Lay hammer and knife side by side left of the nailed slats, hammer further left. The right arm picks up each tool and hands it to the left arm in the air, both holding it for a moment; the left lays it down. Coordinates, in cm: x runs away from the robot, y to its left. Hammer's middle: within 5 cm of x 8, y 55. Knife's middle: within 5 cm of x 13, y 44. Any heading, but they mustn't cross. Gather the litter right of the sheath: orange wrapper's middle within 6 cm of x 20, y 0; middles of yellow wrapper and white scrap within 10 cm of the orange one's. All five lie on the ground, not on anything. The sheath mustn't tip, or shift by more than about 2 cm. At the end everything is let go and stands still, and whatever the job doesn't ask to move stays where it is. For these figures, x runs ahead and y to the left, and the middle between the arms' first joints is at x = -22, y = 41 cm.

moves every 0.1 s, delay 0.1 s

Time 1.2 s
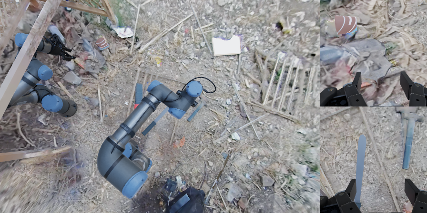C578 R544757315500600504581503441072 L347761398538589524552500415061

R554543510487503510500 L548512450500516502500
R553542510487502509493 L548507448500515502500
R553542510486502509500 L548506448500515501500
R553543509486502510493 L548505448499515502500
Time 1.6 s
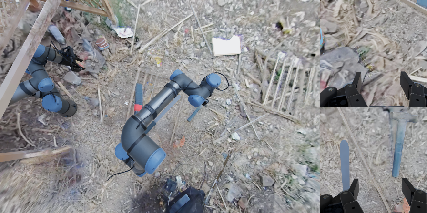C578 R563773319488598488578502438065 L365765380540590516534501406061

R554543509486503510500 L548505448499515502500
R552544508487503510493 L548505448499515502500
R551545508487503510500 L549504448500516501500
R535546501490502508500 L549504448500516501500
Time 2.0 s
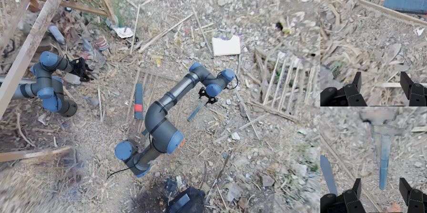C578 R582788323475593472576501435058 L383767361540591507515501401061

R521546495493501505500 L549503448500516501500
R503538490497500502500 L549504448500515502500
R499530491 L549504448499515502500
R496516493 L544504453499513502500
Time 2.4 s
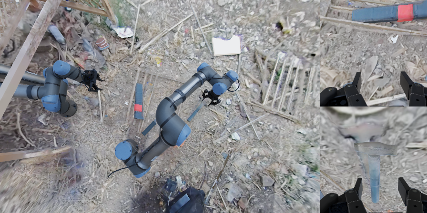C578 R589803322469588465575500434056 L401769342539592499495501400061

R499504497 L539503458499512501500
R501498499 L527501471500509500500
R501498499 L520500479500506500500
R501498499 L509499491
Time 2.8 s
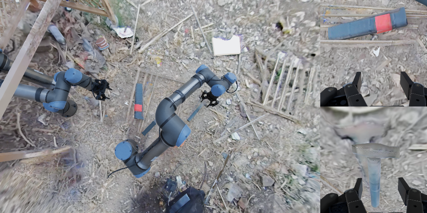C578 R588806321469588465575500434056 L413770329537593493481500402061

L504499496
hold
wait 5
R497506500
R494512500
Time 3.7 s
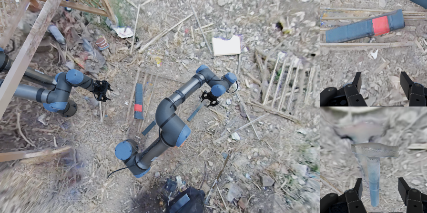C578 R588806320469588465575500434056 L415770327537593492480500402061

R489522498500499500500
R486526497
R486527496
R489523495
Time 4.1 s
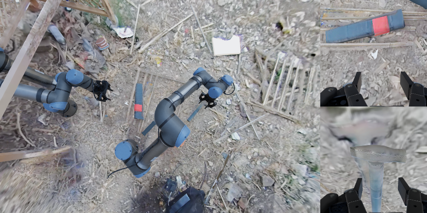C578 R585813319469588465576500435056 L415770327537593492480500402061

R492519495
R493515496
R496509499499499500460
R498504500499499500460
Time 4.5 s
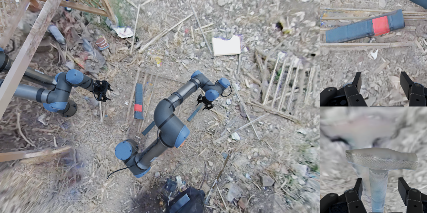C578 R583819317470588465576500435056 L415770327537593492480500402061

R499501502500499500460
R498502502500500500460
R498502502500500500474
R498502501500500500474
